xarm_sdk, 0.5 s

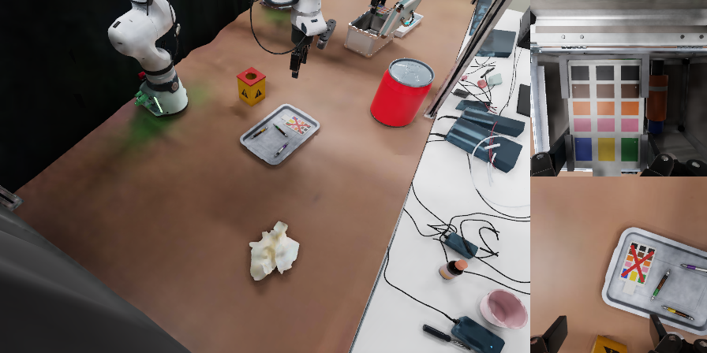R 479 -292 223, 0 0 -100, 15 -99 0, 87. L 554 422 158, 0 0 -100, -22 -98 0, 77. Camera 841 -1129 868, -29 48 -83, 86 52 0
right.set_servo_cartesian([478.6, -291.7, 223.1, -179.8, -0.1, 8.6])
right.set_gripper_position(843)
left.set_servo_cartesian([554.0, 422.2, 157.9, 179.8, -0.2, -12.6])
left.set_gripper_position(748)

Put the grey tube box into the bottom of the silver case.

right.set_servo_cartesian([478.6, -291.6, 223.2, -179.8, -0.1, 8.6])
right.set_gripper_position(850)
left.set_servo_cartesian([554.5, 422.1, 128.2, 180.9, -0.3, -13.2])
left.set_gripper_position(361)
